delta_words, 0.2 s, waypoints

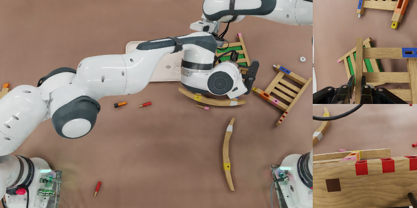R 168 975 514, -17 70 -70, -98 -4 21, 0. L 288 895 496, 35 74 57, -20 65 -73, 12. Camera 1034, -2 94 35, 100 2 0

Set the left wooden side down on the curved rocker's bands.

R right 0 tipaway 0 open 1 L left 3 up 14 near 8 tipaway 4 cw 1 tipright 1 close 12
